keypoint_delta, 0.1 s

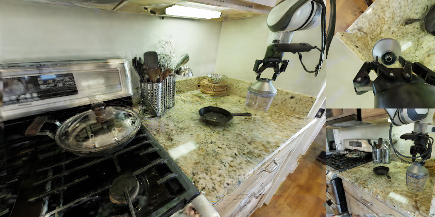R 541 191 695, 1 100 0, -99 1 12, 75. Camera 355, 0 46 89, 100 1 0

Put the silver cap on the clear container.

R500499501496500499504500498
